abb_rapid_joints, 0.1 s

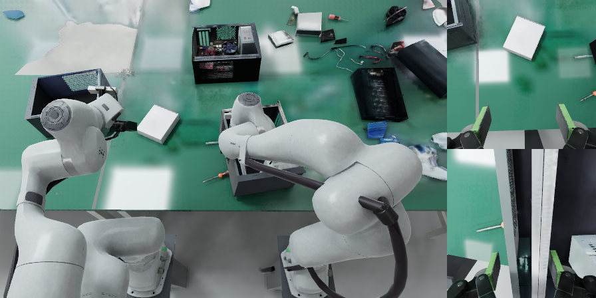R joints 16 -6 19 -144 12 139 16, 371 -33 169, -3 10 -99, 18 -98 -11, 68. L joints 5 -63 5 -161 0 126 9, 350 362 397, 49 0 -87, 0 -100 0, 88. Camera -156 -6 1169, 48 2 -88, 1 -100 -1
T_ROB_R: MoveAbsJ [15.9,-5.7,18.7,-143.9,11.9,139.1,15.8], vmax, fine, tool0;
T_ROB_R: g_MoveTo 67.7;
T_ROB_L: MoveAbsJ [5.3,-63.2,5.4,-161.0,0.4,126.0,9.4], vmax, fine, tool0;
T_ROB_L: g_MoveTo 87.6;

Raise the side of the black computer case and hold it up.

T_ROB_R: MoveAbsJ [15.8,-6.0,18.8,-145.0,11.0,140.1,15.5], vmax, fine, tool0;
T_ROB_R: g_MoveTo 27.9;
